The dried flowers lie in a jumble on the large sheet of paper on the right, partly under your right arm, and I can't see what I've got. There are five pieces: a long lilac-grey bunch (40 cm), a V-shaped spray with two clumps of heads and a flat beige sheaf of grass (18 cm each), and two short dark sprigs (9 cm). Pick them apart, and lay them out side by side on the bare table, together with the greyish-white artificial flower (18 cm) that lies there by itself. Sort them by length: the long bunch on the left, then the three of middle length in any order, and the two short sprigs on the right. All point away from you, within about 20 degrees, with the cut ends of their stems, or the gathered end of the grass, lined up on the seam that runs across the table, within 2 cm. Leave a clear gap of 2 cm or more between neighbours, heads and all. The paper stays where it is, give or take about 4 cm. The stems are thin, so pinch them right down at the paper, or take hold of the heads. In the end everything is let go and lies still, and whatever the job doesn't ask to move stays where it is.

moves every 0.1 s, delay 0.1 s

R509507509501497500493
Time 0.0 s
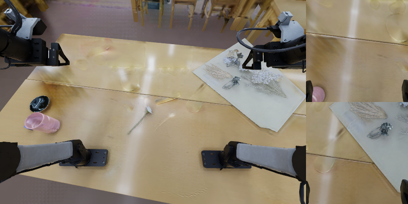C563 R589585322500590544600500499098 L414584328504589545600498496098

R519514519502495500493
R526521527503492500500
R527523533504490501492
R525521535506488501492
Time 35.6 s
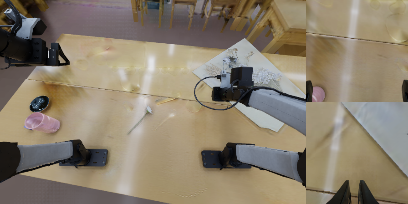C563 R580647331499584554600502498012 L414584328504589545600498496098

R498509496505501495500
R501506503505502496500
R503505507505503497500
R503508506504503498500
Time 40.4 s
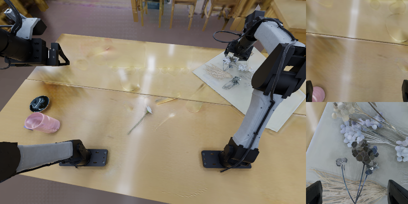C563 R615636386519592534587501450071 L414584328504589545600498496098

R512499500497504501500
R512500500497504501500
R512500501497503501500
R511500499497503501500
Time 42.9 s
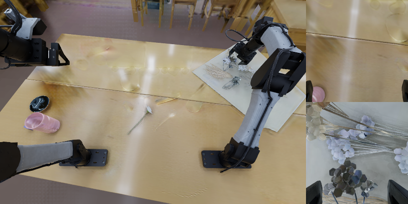C563 R623644389504593536572523434071 L414584328504589545600498496098

R494514508502499503500
R495511507502499503500
R495508507502498502500
R495509507502498502500
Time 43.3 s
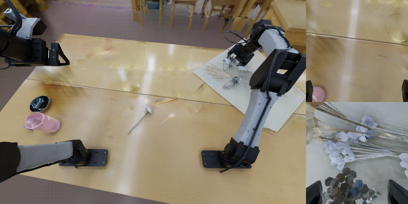C563 R623647390503593536571523434071 L414584328504589545600498496098

R494510507502498502500
R495509507502498502500
R494505506502498502500
R494503505502498502500
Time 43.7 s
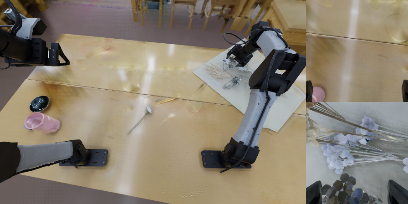C563 R623650391503593536571523434071 L414584328504589545600498496098

R494502504502498502500
R494501504502498502500
R494501504502498502500
R494501503
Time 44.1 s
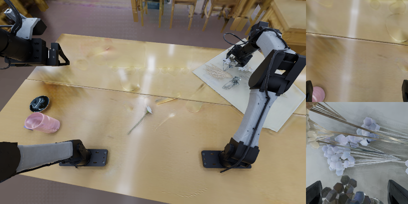C563 R623650392502593537571525434071 L414584328504589545600498496098

R495502501
R496502500
R497501500
R498498501
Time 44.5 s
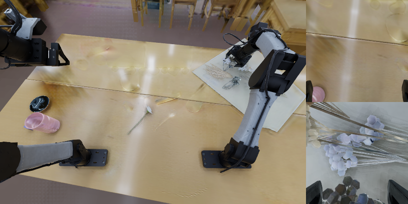C563 R622651392501593537571526435071 L414584328504589545600498496098

R499498501
R499498501
R500498500
R501498500
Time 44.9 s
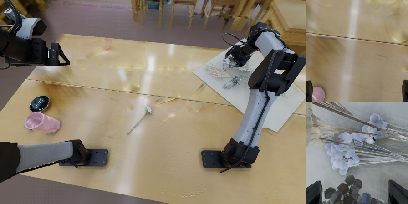C563 R622651392500593537571526435071 L414584328504589545600498496098

R501498500
R501498500
R501498500
R501498500
R501498500
R500498501500500499485
R499498502500500499485
R499497502500500499460
R499497502500500500460
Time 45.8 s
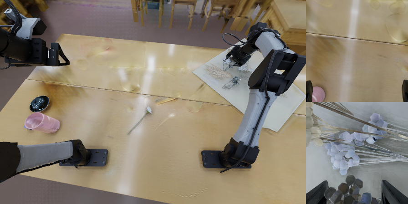C563 R621650392500593537572526435042 L414584328504589545600498496098

R499498501500500500460
R500500500499501500476
R500502499499501500476
R500502499499501500476
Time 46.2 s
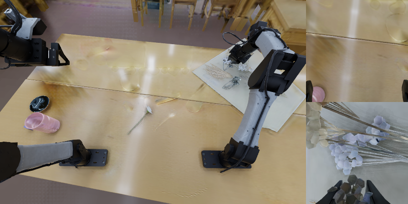C563 R621649393500592538572526435025 L414584328504589545600498496098

R500502500
R500502500
R500502500
R500503499
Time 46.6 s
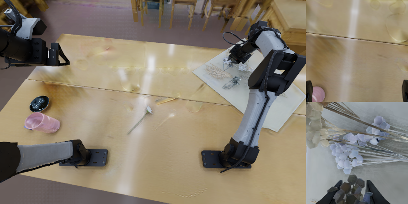C563 R621649393500592538572526435025 L414584328504589545600498496098

R500503499
R500503499
R500503499
R500502499
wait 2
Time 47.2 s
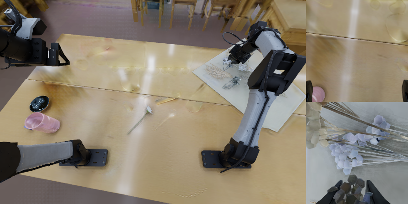C563 R621649393500593538571526435025 L414584328504589545600498496098

hold
R498497498501495496490
R496492497503490493490
R494485496505486490490
R493479496506483488490
R493475496506482487490
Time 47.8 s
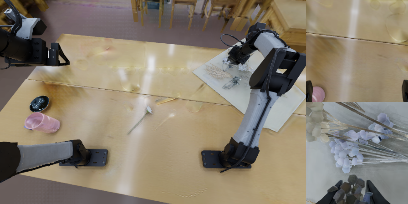C563 R620650391502592540578523442025 L414584328504589545600498496098

R494470498507482486490
R497471501507486489490
R500471503507491492490
R503472506507495494490
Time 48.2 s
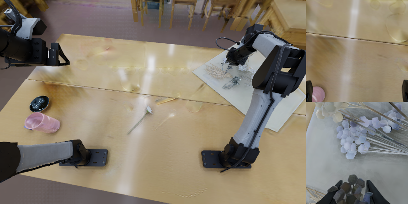C563 R617650389504592540587517453025 L414584328504589545600498496098

R504473505507497496490
R503472505507498496490
R503472505507498497490
R503474505506499497490
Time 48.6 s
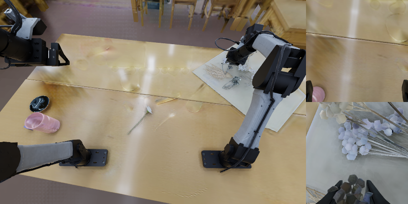C563 R618648390505591542588515456025 L414584328504589545600498496098

R502481504505499498490
R502492502
hold
R500506498
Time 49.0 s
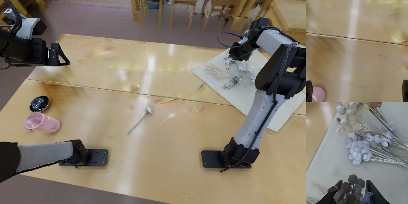C563 R618641391507588547589516458025 L414584328504589545600498496098

R500507498
R500507498
R500506498
R500505499
R500505499
R500504500
R500504500
R500504500
R487503492500497498490
R474503484502492494490
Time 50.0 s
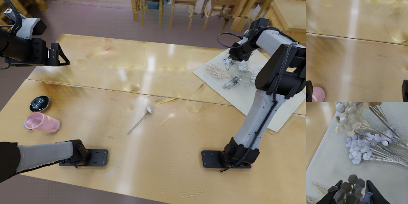C563 R618642391507588547589515458025 L414584328504589545600498496098

R470499482503491493490
R466481489508488490490
R466471494512487489490
R472476493511488490490
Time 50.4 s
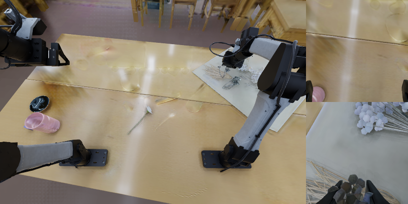C563 R607647381506589545594510467025 L414584328504589545600498496098

R473479489510489490490
R475480487511490489490
R477481486510491490490
R477480484509494493490
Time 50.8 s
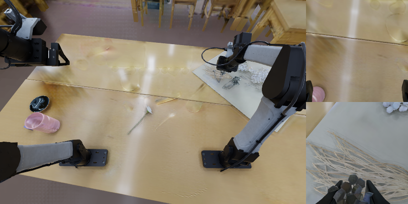C563 R597647373507587548598504478025 L414584328504589545600498496098

R478479483509497495490
R480482479507499496490
R479484475506500497490
R480485473506501498490
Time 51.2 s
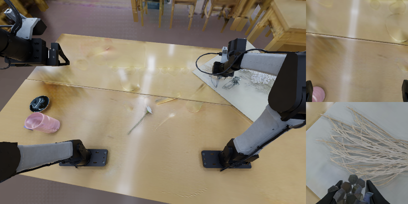C563 R589646365508586551599501483025 L414584328504589545600498496098

R482487473505502499490
R483490472505502499490
R485492475505503500490
R486495477505503500490
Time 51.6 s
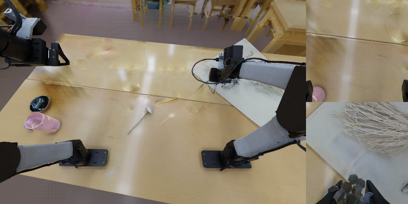C563 R583645353509585552599500484025 L414584328504589545600498496098

R490498484505503500490
R493500490505502499490
R495501494505502499490
R496500496505502499490
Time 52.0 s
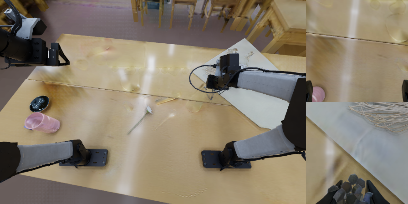C563 R580649347509585551599500483025 L414584328504589545600498496098

R496496499505502500490
R498493502506502500490
R499494504506502500490
R499497504505501500490
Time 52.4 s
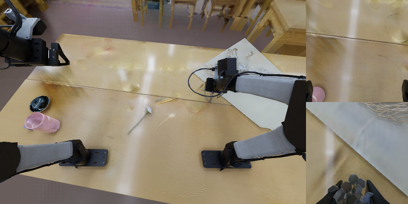C563 R579650345509585552598500482025 L414584328504589545600498496098

R499499503504501500490
R498500504504501500490
R498500503503501500490
R498499503
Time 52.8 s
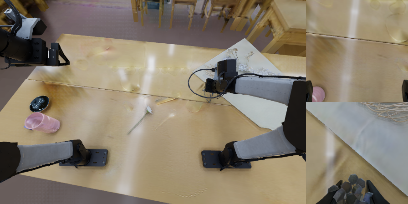C563 R579651345509584554598501482025 L414584328504589545600498496098

R499499502
R499499502
hold
hold
R499500501501501499530
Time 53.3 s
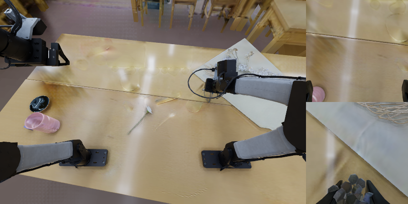C563 R579651346509583554598501482025 L414584328504589545600498496098

R500500500501501499530
R500500500500500499525
hold
hold
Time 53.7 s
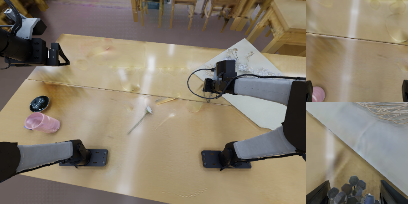C563 R579651346510583555598500481053 L414584328504589545600498496098

hold
R501478501
R502456501
R516443511502498500500
R530437521505497500500
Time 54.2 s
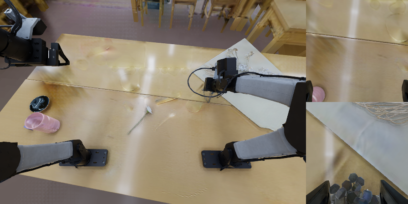C563 R579643347510583555598500482053 L414584328504589545600498496098

R539457521503496500509
R539477517500494500509
R532488517499491500506
R518495512498491501500
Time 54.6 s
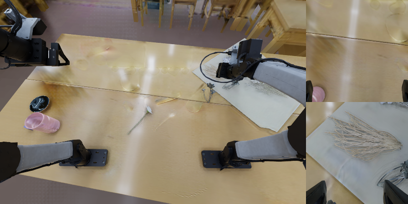C563 R594631355512580559598499480062 L414584328504589545600498496098

R519493516500491501506
R523489519502491501505
R531487525504491501500
R524490518503493501500
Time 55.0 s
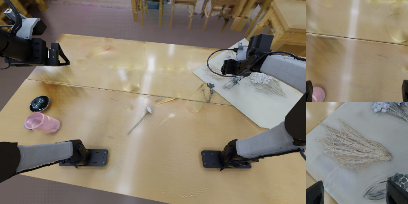C563 R602630360510579560599499485068 L414584328504589545600498496098

R522492519503492501506
R523492521504491501506
R531491527505491501500
R526493519504493501500
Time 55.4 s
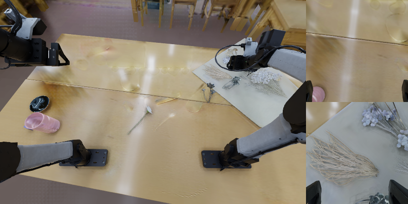C563 R610629365507578562599500489073 L414584328504589545600498496098

R525494519504493501506
R524495521504491501506
R531494526505491501500
R525496519504493501500
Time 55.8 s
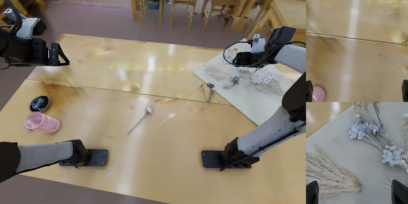C563 R621629373505576565600500493079 L414584328504589545600498496098

R525498516503493502500
R525499519503492502500
R532499525505491502500
R524501517504493502500
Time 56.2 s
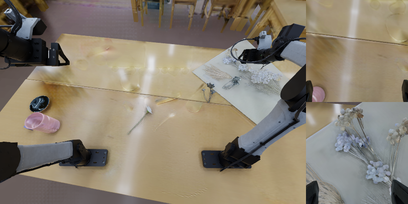C563 R631629380503573568600499496079 L414584328504589545600498496098

R524504514503493502500
R524503516503492502500
R529501522504492502500
R523503516503493502500
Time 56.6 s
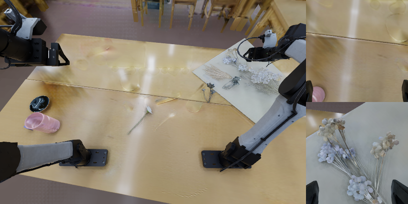C563 R639631384501572570600499499079 L414584328504589545600498496098

R520505510502494503500
R514505508502494503500
R513503510502494503500
R512503508502494503500
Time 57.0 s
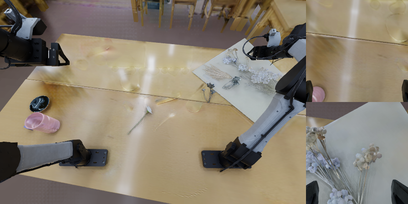C563 R647633389499570571600499502079 L414584328504589545600498496098

R511503505502495503500
R508503503501495503500
R507503502501496503500
R506502503501496503500
